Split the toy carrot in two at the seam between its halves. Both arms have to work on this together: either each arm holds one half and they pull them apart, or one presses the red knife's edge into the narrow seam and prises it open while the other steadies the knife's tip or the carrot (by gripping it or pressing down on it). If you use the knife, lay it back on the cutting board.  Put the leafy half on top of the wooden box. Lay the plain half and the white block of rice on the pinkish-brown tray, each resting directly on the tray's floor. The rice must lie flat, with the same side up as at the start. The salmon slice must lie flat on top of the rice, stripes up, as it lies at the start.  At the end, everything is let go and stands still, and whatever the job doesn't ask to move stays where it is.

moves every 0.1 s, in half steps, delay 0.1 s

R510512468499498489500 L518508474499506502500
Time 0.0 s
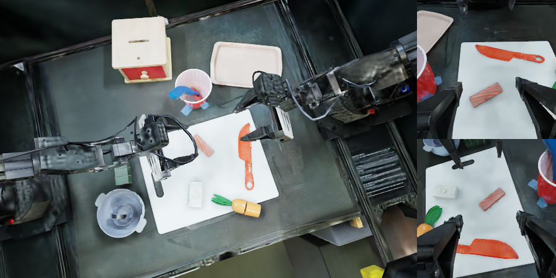C579 R518643286422559478487519597067 L491649278584547525530497405067

R520524435499496477500 L535518448501512504500
R530534390504500466500 L564522409503532505500
R536536363511504459500 L584524386502548507500
R537538352522514469500 L587522382504554508500
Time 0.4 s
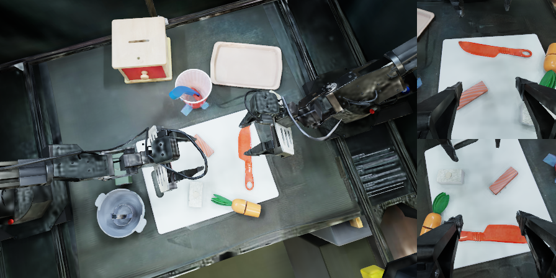C579 R523650275434572480494522597067 L497654268585551515520496402067

R537538352529524480500 L585520388508554507500
R537538354534532500500 L579518395511552505500
R537534354535536517500 L574516402511550505500
R531526372525530527500 L567512412510540503500
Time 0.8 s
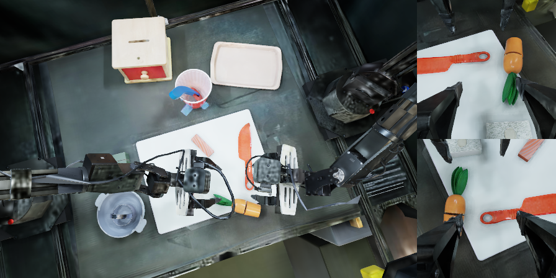C579 R529659250441581504514505599067 L510660249582556490491496400067

R528518389516520530500 L563508419508530500500
R513504433506510521500 L541498448505518497500
R504492468502504513500 L525488474504510495500
R498484487498500506500 L516484495502502494500
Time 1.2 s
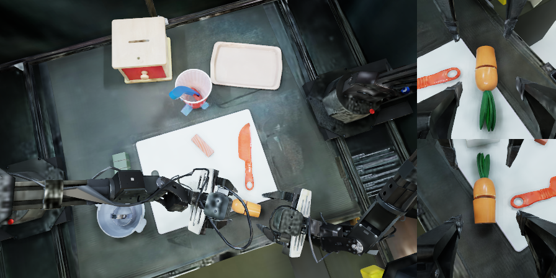C579 R534664234433572520525497597067 L517664237578559479475498403067

R497482491 L515480500
R497482491 L512480502
R497482491 L511482504
R498484493 L508484500
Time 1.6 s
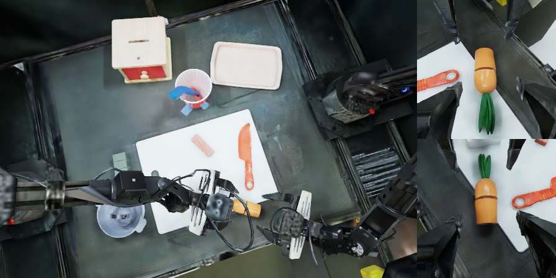C579 R534664234433571520526497597067 L518663236578558479475498403067

R500488494 L506488500
R500488494 L504490499
R501492496 L502492501
R501496498 L502494501
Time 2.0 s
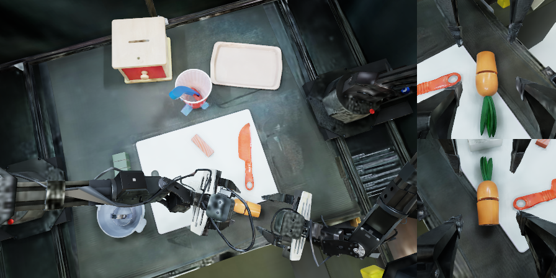C579 R533663233432571519526498597067 L519662237579558479475499403067

L502494501
L500494500
L500496500
hold
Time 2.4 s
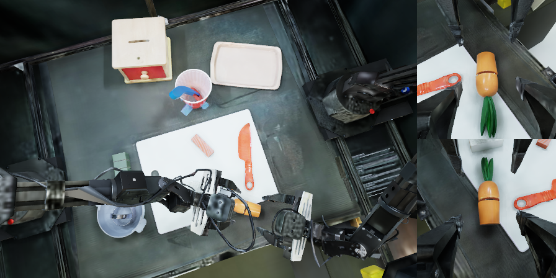C579 R533662233432571519526499597067 L519662237579557479475499403067

hold
hold
R486532504 L515530498500502500500
R474564509 L529562494
R474584515503502499493 L527584494499504502493
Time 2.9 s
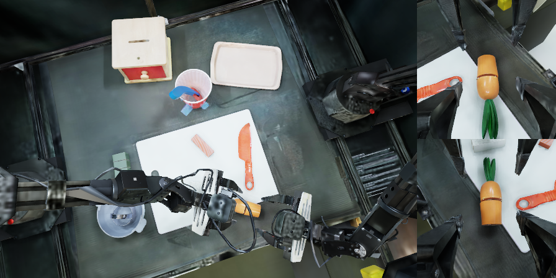C579 R532664232431571517524501597067 L521663237580556479474501403067

R479590521504504499493 L518588495497502503493
R490562518 L508558494
R497536516 L501534496
R500520515 L499518497
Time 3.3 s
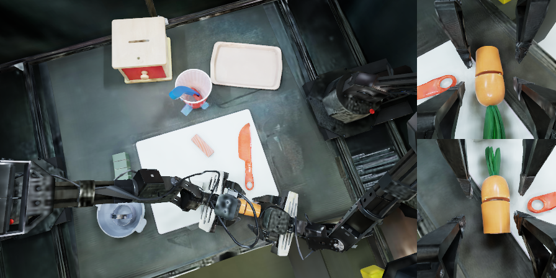C579 R529674232431570517525501597060 L524673236579557478473500404061

R501518517 L499516497
R502516515 L499516497
R501516517 L496518499
R502512513505502497460 L498510499501500503460
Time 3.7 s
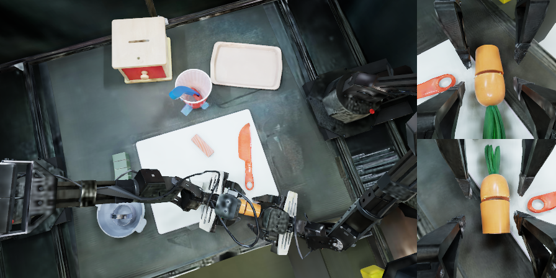C579 R529675233431570517525500597060 L524674236579557478473499404061

R500508508503500499460 L499506502501500503460
R501504504502500501460 L501504498500500500460
R499502502500500500465 L498504499500500500462
R497502501500500500465 L498504499499500502462
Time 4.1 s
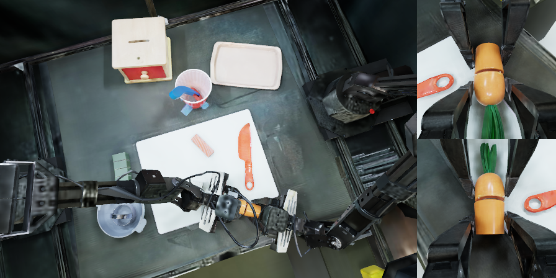C579 R530676234431570519526499597036 L524675236579557478473500404039

R497502501500500500465 L498502499499500502462
R502490501 L496490501
R504478499 L493480502
R511466497 L484470505
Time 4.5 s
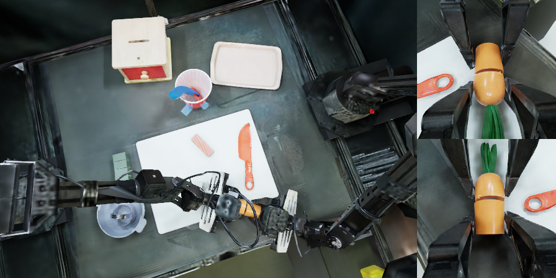C579 R530676234431570519526499597036 L524675236579558477472500404039

R521456492 L477458506
R531456489 L471456506
R541464481 L467464504
R534472479 L477474501
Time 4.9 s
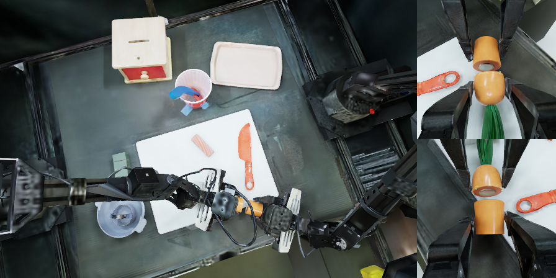C579 R531671235432570521527498596036 L521670237578558478473500404038

R517478484 L487480502
R508482488 L491488503
R507482490 L493490502
R507482490 L493488502
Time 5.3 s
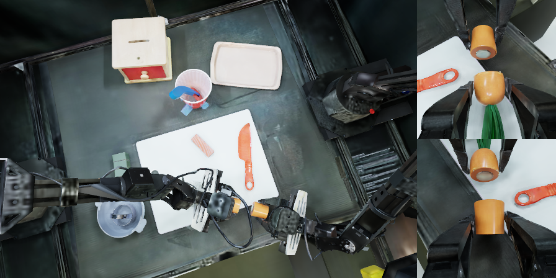C579 R534670234432570521527498596036 L519669237578558477472500404038

R507484490 L496488501
R505488489 L496492501
R505492491 L497496501
R502494494
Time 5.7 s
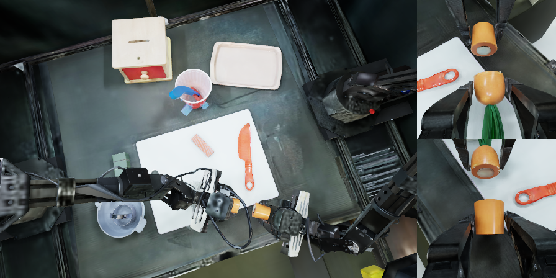C579 R534669234432570520526499597036 L519667237578558477472500404038

R499498496
hold
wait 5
R497500524503498497490 L488480524
R492500548504496493490 L477462547500498500490
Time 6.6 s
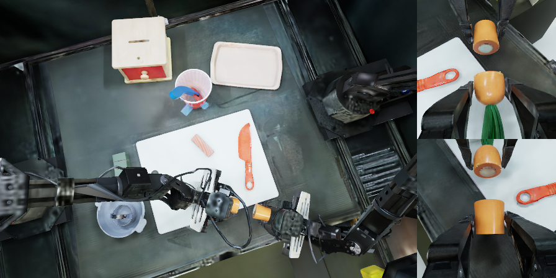C579 R535668233432570519525499597036 L518667237578558477473499404038

R485500590507490485490 L460438582503490499490
R477502621508486481490 L449424604503486499490
R475502635505484478490 L445418611502480501490
R476506637500482479490 L442418612504476501490
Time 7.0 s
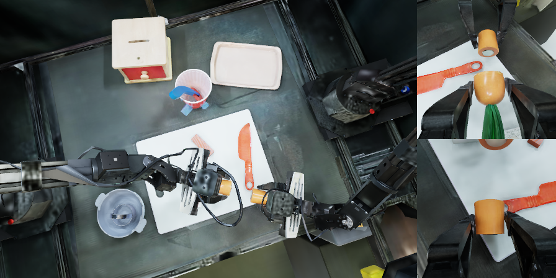C579 R532667246436575515516494598036 L512655251580557482480498402038

R481508636497484482490 L443420610506474502490
R483508635494488486490 L442422612506474502490
R484508633492492491490 L442424612506474502490
R486510634492496493490 L441424616506474502490
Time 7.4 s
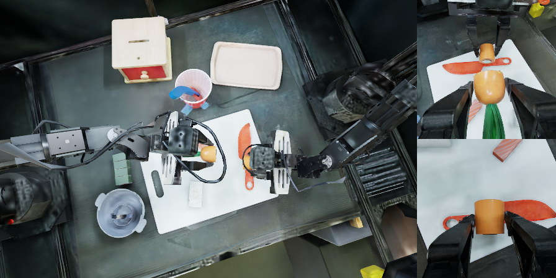C579 R528666269442581507505495600036 L501639271583556496497497400039

R486512634492500498490 L443428616506474502490
R486512632492502500490 L446430621506474502490
R489512631493506502490 L445448631506474500490
R489510629494508506490 L440466639506472500490
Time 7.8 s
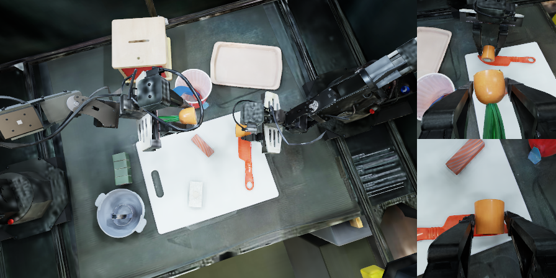C579 R523666291441581502503499600036 L490627290581557509513497401039

R489512629496510507490 L440494640504470499490
R488512626498510508490 L440512640503470499490
R488512626499508510490 L442528641503472499490
R491516625499508510490 L442540641500470500490
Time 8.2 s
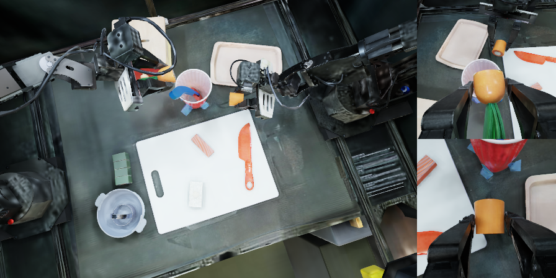C579 R519664314435576504507500600036 L478626313579557524530500405039

R492518619501506509490 L441542643500470500490
R492518615501506509490 L442542641500470500490
R486516600501506509490 L444544633500474500490
R486516592500506508490 L447544624500480500490
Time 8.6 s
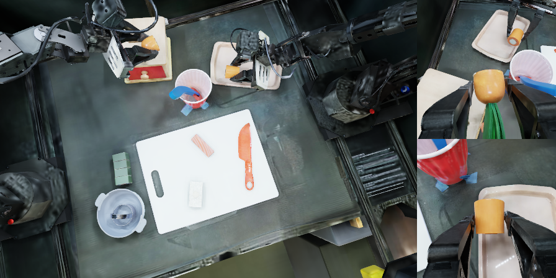C579 R517665334430571508509497600036 L466632336573557537546500411039

R490528566497506503490 L458546602500486500490
R494542546494504498490 L467550586500492500490
R497550524493504496490 L486556552
R499554510491504495490 L495560530
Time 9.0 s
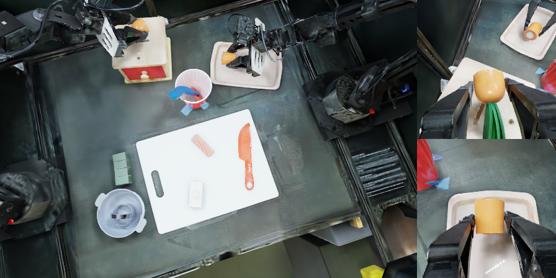C579 R515669345429570509510496599036 L458640352570557543552500415039

R501544504492504498490 L503552516
R503536503494504498490 L502548507
R503522503494506500490 L501536503
R505516504494506500490 L500528500
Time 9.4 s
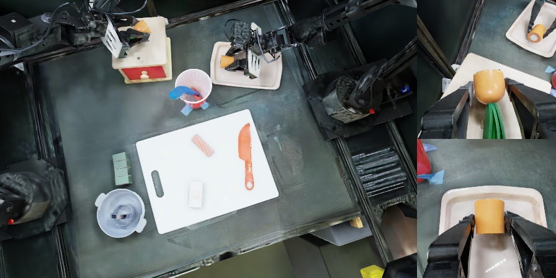C579 R515675346430571508509498600036 L458645354570556544552500415039

R505512504496504501490 L502522501
R503510503 L501522503
R506510502496504499522 L501520503497498501520
R508512502494504498522 L502520501497498501520
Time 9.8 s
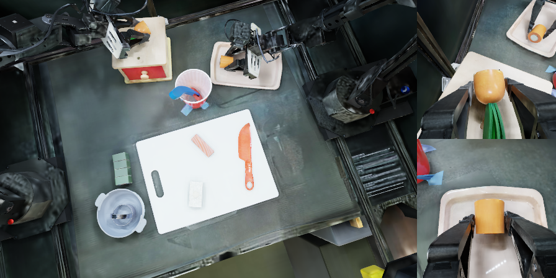C579 R514675346430571508509498600036 L458646355570556544553500415039

R506510502496504499519 L502514501499500502517
R504506501 L500510500
R503504499 L503506499
R503504497
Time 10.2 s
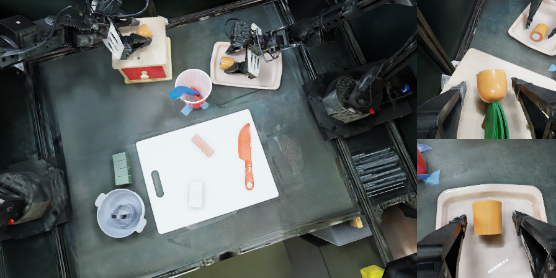C579 R515676346430571508512500599056 L457648355569557544554500416057

R503502497
hold
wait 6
R500480500 L500480500
R501458498 L500460500
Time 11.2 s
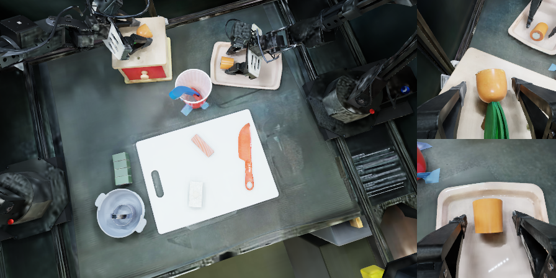C579 R515677346430571508512500599056 L457649355569557544554500416057

R498424472518488503505 L490422491
R494402444537476507500 L481382486505500497500
R494412406545462503505 L472392483507502498500
R495432388547456498500 L465416483509500499500
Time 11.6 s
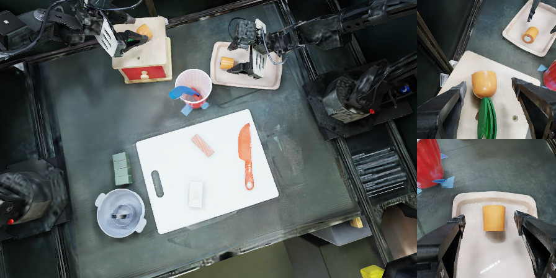C579 R515664340429569511503487599061 L456640351570559542553497415057

R497448382544454493500 L473450494506498500500
R498452378540452492500 L484474499
R500456379535452488500 L489488501
R498468420521468492500 L493490502
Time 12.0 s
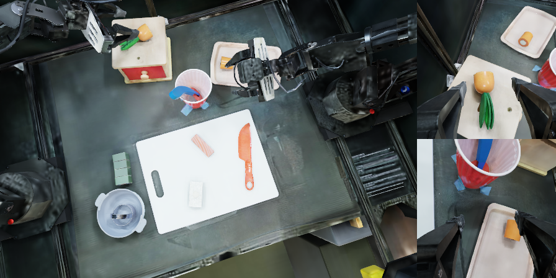C579 R515656320429570509473461588063 L453632349570558543552500415057

R494464412518470491500 L493488502
R483462394520462483500 L491488503
R475462365524450476500 L492490504
R467480364519454466500 L495496503
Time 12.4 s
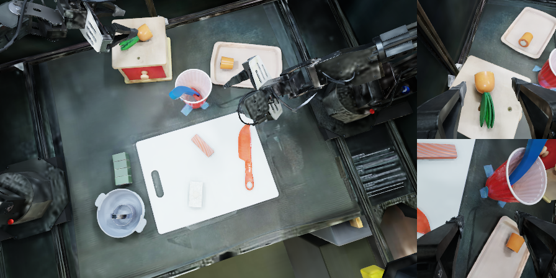C579 R515651304434575504449452571063 L453631349570557543553500415057

R461496369518458462500
R453514374514460456500
R446524378513462452500
R441530379507462452500
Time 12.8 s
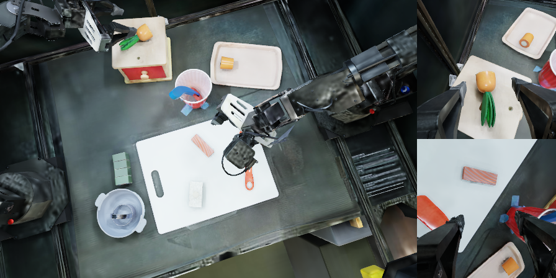C579 R509653283456590499420461546063 L452631350570557544553500415057

R442532377500460452500
R440532375493456456500
R439530372485454460500
R446522385484462472500
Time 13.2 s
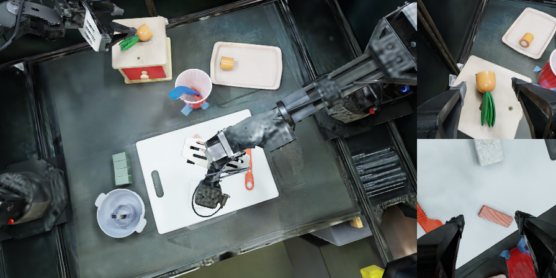C579 R499661263486599493403488522063 L452631350570557544553500415057

R454516398485470481500
R471500432490482493500
R485490462494490500500
R491482481495496503500
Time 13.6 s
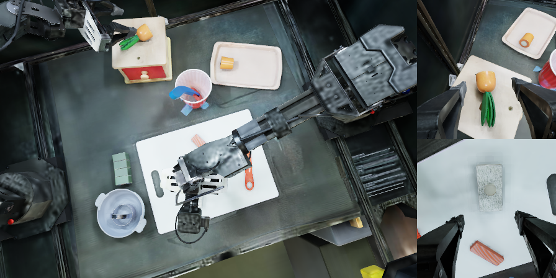C579 R492666250500599486400501507063 L452631350570557544553500415057

R494482486
R493482487
R493480487
R497484491
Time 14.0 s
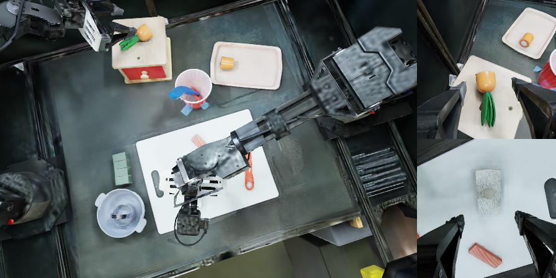C579 R492666249500599485400501506063 L452631350570557544553500415057

R498488493
R499492496
R499492496
R499492497
